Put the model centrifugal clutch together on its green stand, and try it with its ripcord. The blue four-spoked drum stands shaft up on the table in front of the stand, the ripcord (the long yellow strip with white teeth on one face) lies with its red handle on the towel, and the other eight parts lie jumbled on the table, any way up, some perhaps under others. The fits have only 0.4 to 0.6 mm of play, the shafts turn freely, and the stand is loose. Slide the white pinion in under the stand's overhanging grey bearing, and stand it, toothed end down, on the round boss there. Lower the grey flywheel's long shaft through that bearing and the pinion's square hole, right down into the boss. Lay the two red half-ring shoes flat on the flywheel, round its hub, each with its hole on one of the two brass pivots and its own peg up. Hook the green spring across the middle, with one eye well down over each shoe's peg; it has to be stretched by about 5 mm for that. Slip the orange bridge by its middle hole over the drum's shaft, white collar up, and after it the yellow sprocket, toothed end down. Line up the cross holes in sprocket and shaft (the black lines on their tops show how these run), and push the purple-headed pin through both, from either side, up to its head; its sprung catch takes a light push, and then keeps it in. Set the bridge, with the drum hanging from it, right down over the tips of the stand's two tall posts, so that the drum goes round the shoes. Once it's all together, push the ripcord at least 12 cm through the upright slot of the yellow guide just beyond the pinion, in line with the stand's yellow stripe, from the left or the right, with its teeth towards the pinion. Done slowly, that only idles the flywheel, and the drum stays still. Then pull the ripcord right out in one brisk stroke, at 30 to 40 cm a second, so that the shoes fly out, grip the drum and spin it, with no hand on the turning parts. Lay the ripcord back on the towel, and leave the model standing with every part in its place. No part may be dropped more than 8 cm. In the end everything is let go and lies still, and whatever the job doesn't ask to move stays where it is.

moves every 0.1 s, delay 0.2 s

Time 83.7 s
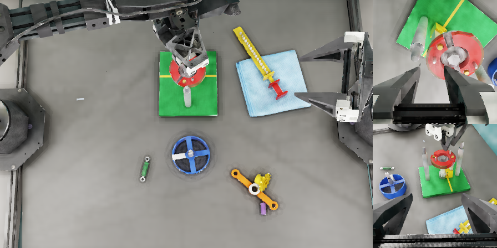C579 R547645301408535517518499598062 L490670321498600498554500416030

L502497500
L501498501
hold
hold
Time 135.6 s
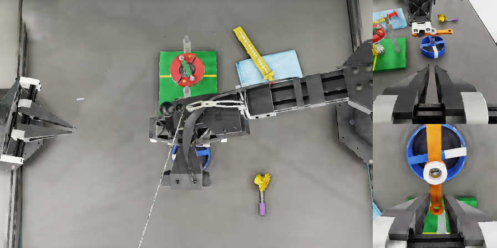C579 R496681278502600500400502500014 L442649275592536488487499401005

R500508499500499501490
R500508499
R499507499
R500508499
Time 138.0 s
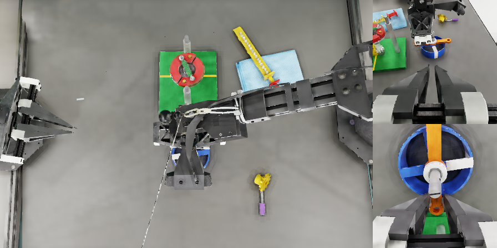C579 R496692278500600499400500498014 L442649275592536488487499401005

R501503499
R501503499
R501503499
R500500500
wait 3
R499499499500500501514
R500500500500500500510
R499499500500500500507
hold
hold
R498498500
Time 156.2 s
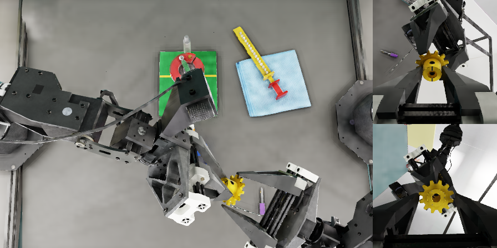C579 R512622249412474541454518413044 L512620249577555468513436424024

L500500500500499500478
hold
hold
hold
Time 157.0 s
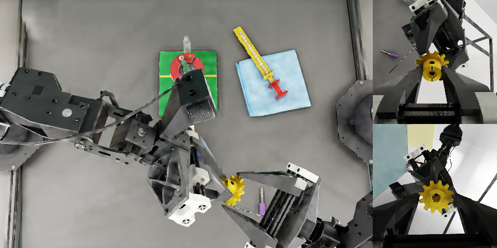C579 R512622249412474541454518413045 L512620249578555468514436424024

hold
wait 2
R506504497
R511508494501500499500
R520511488
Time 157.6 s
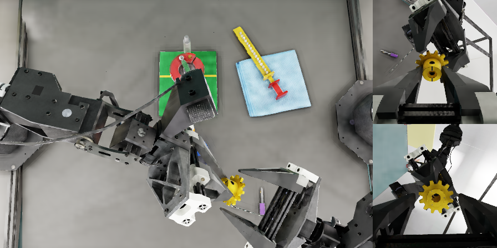C579 R512622249413474541454518413054 L512620249578555468514436424023

R526513483
R524509485500498500500
R519505489
R510504495
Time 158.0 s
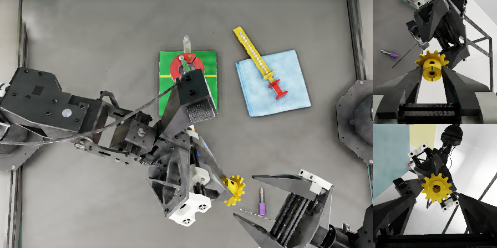C579 R518623246413474541453518413054 L512620249578555468514436424023

R506504498
R503503500
R503503499
R503503498
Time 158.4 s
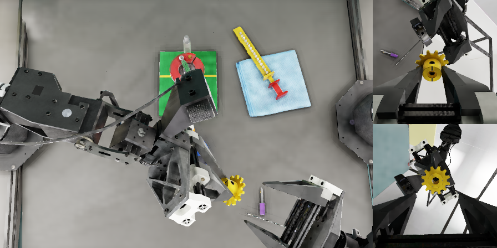C579 R521624245413474541454518413054 L512620249578555468514436424023

R502502499
R502502498
R502501499
hold
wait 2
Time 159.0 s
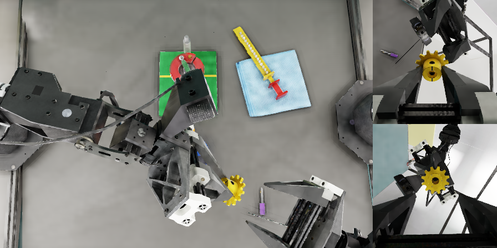C579 R521624244412474540455518413054 L512620249578555468514436424023

hold
R502500504494500499500 L499510506503501504490
R504499508488498497500 L498517511506502507490
R507504512477496492500 L493536518513505516490
R509510515468495488500 L489548524517507522490
R511516519458497485500 L484558529521509528490
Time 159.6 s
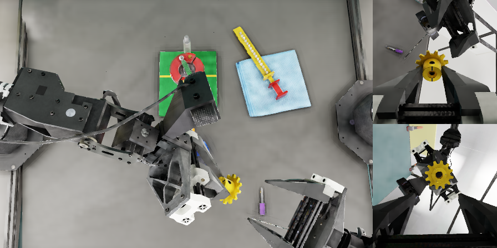C579 R523625246411483542456508410054 L511627251571564470517443419023

R512519522452498484500 L480562532522510531490
R514519521449500485500 L479566533522512535490
R514519519448502486500 L478565533521512537490
R514519519448505488500 L481557529517509532490
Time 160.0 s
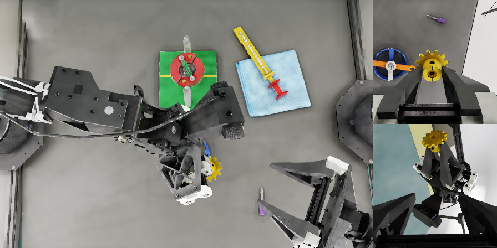C579 R527631253410522537457467416054 L503650260537591483520474406023

R515519517447508489500 L484549525514507527490
R515518516447511491500 L488534516508504517490
R514518516448513492500 L490525510505502511490
R514516515448516494500 L498508505502500503490
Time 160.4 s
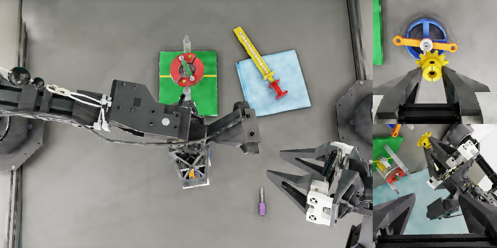C579 R532636259417551523446434448054 L497669267505600496515496401023

R513515515448518495500 L502498502
R513515514449520497500 L503495502
R512514514449522499500 L503494502
R512513513450524501500 L501495502
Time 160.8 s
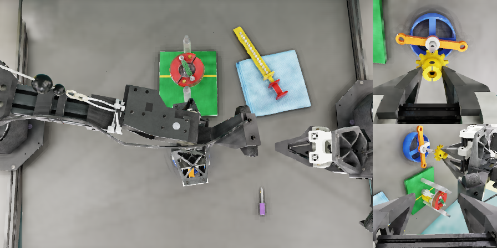C579 R539643266424565500436425515054 L496673269499600499514499401023

R511512513450525502500 L501496502
R511511514450525504500 L501496502
R510511515450526506500 L501496501
R508510516454526507500 L501496502
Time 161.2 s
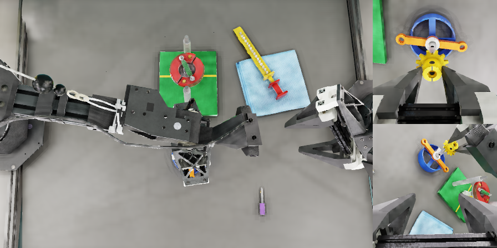C579 R544647272421559486450450571054 L497673269499600499514499401023

R506508514458523508500 L501496502
R504505511469517507500 L500497501
R501503509478513505500 L501498501
R499500505488507503500 L500498500
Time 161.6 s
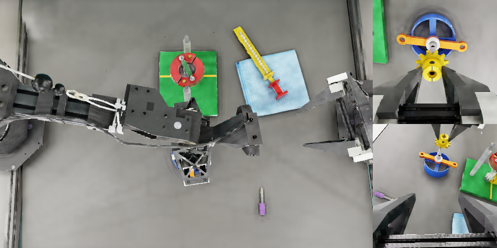C579 R548651277413546483474486595054 L497672269499600499514499401023

R497498503494504502500
R496498502497502501500
R496498502
R496498502
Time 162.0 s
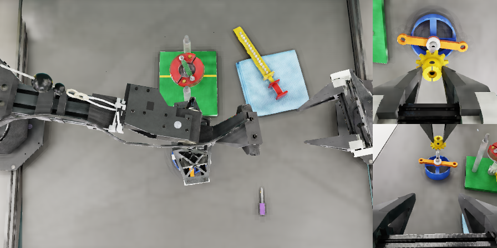C579 R549652278410541483481499598054 L497672269499600499514499401023

R496498503
R497498502
R498498500
R498498500
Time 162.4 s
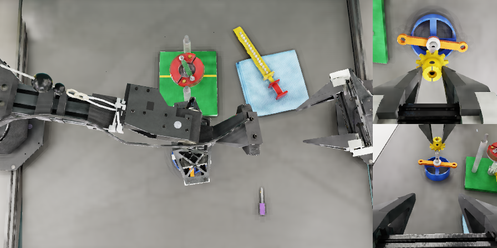C579 R548652279410541484482500598054 L497672269499600499515499401023

R499498500
R499498500
R499497500
R499497500
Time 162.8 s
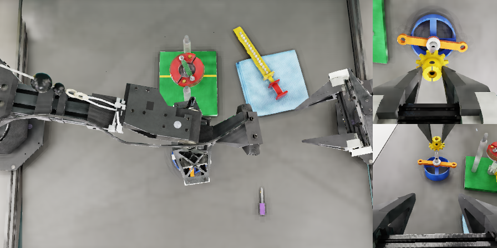C579 R548652279410540484482500598054 L497672269499600499515499401023

R500498500
hold
hold
hold
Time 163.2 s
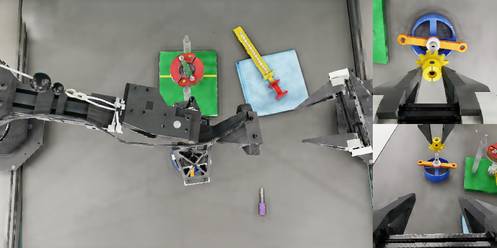C579 R548651279410540484482499598054 L497672269499600499515499401023

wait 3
L500502499500500499490
L501503499
L501505498500501498490
L501508498
L501510498
L501510498500501498490
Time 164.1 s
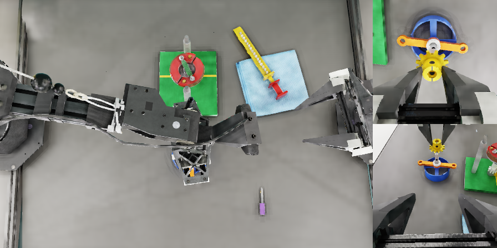C579 R548651279410540484482499598054 L497673269501600499515499401023

L500510497
L500508498
L500504498
L500503497
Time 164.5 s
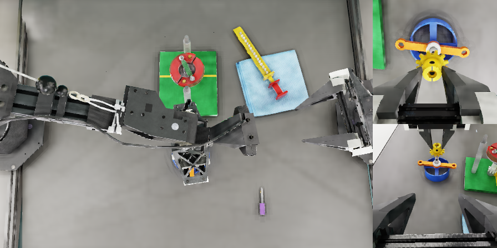C579 R548651279410540484482499598054 L497676269502600499515499401023

L500502497
L500502497
L500501498
L500501497
L500501497
L500502498
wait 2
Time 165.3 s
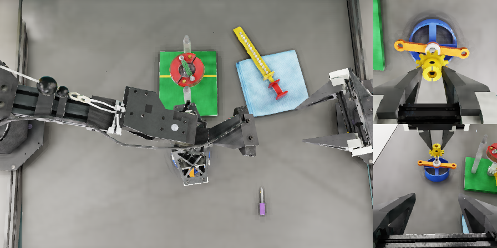C579 R548651279410540484482499598054 L497676269503600499514498401023

L500502501
hold
L500502500
L500502500
L500504500500499501490
L499505500
L499506500500500502490
L499507500
L499507501
L499507501500499502490
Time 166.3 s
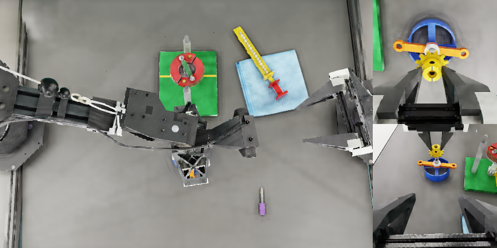C579 R548651279410540484482499598054 L497678268502600499514499401023

L499508500
L499510501
L499511501
L499511501
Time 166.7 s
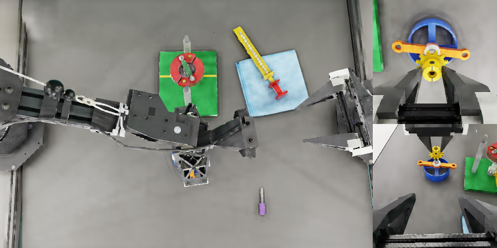C579 R548651279410540484482499598054 L497679268501600499514499401023

L499512501
L499513502
L499512501
L499512502500499500490
